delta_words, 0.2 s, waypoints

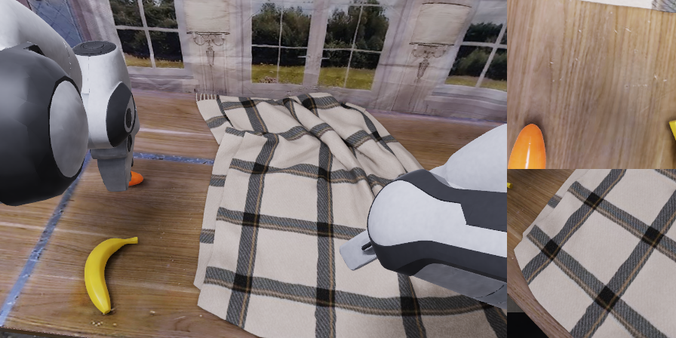R 204 542 353, -31 93 20, 83 16 53, 64. L -240 664 607, 1 100 -1, 10 -1 -100, 28. Camera 794, 2 73 68, 100 -3 0

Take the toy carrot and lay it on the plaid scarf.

R right 0 tipaway 0 open 1 L left 25 down 11 away 22 cw 1 open 38
